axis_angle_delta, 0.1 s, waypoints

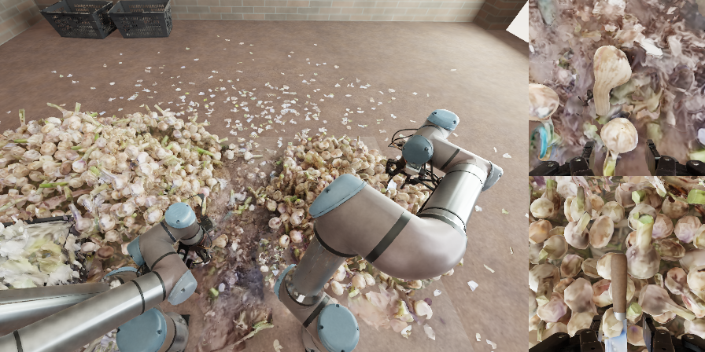R 479 -595 237, -1 0 -100, 57 82 0, 45. L 266 176 70, 0 0 -100, -77 -64 0, 56. Camera -67 -54 964, 63 -2 -78, -2 -100 1

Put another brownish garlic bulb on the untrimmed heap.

right position: 0.0 0.0 0.1; rotation: -0.65 -0.73 0.19 0.7; gripper: 4.4
left position: 0.0 -0.2 -0.6; rotation: -0.15 -0.01 -0.99 1.1; gripper: 7.9
